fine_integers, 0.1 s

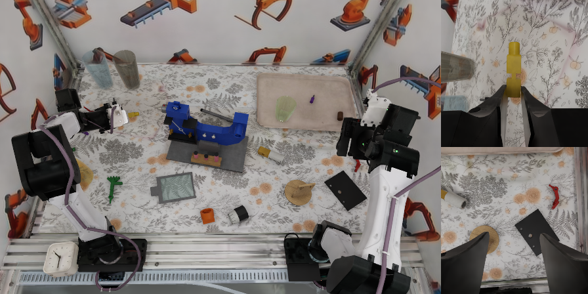R 240 -374 233, 70 -6 -71, -9 -100 -1, 63. L 431 322 94, 54 -68 -50, -80 -22 -56, 16. Camera -172 7 954, 49 -2 -87, -1 -100 2
24010,-37385,23277,28744,-1301,11868,6299,43068,32247,9380,18401,-18981,15165,1583

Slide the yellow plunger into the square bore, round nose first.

24004,-37382,23295,28738,-1300,11877,6230,42817,29799,14477,15817,-21228,18489,0
